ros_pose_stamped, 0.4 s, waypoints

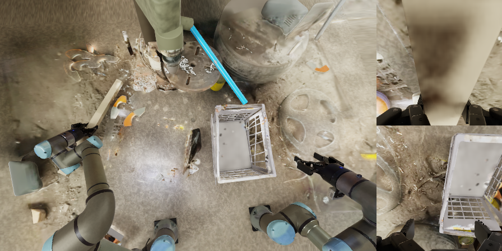R 377 -359 435, 49 2 -87, -3 100 0, 87. L 697 707 82, 53 -30 -79, 51 86 1, 50. Camera 425 181 1113, 20 -8 -98, -11 -99 6
right_pose: {position: {x: 0.3768, y: -0.3594, z: 0.4355}, orientation: {x: -0.015, y: 0.967, z: 0.005, w: 0.256}}
right_gripper: {position: 0.0874}
left_pose: {position: {x: 0.6973, y: 0.7069, z: 0.0817}, orientation: {x: 0.250, y: 0.913, z: -0.081, w: 0.312}}
left_gripper: {position: 0.0498}

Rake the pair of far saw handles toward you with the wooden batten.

left_pose: {position: {x: 0.6639, y: 0.5900, z: 0.1417}, orientation: {x: 0.146, y: 0.942, z: -0.008, w: 0.301}}
left_gripper: {position: 0.0090}
